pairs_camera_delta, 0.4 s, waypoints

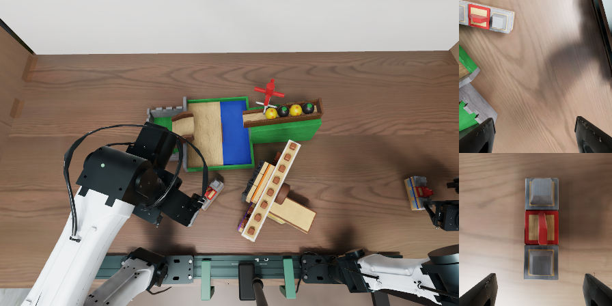R 571 141 699, 1 -18 98, 100 -2 -1, 58. L -152 108 587, 0 33 94, -44 85 -30, 57. Camera 806, -2 -34 -94

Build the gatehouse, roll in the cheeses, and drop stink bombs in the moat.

R: position x=+2 y=+3 z=+12 rotation rx=-0.8 ry=+0.0 rz=+0.1 grip=-1 | L: position x=+5 y=+2 z=+5 rotation rx=-1.0 ry=+1.7 rz=+0.4 grip=+1
